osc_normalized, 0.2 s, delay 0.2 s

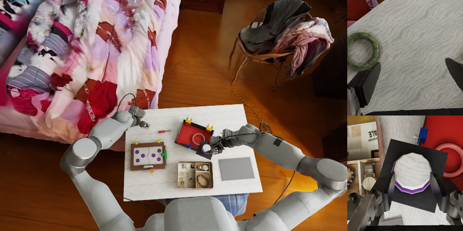R 433 -163 155, 10 49 -87, 98 -21 0, 45. L 647 209 88, 31 -23 -92, -56 -83 1, 81. Camera 49 49 1391, 44 -2 -90, -6 -100 -1

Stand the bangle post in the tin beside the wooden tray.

[-0.074, 0.074, 0.002, 0.002, 0.000, 0.056, 1.00, 0.076, 0.081, -0.010, 0.011, 0.006, 0.069, -0.63]
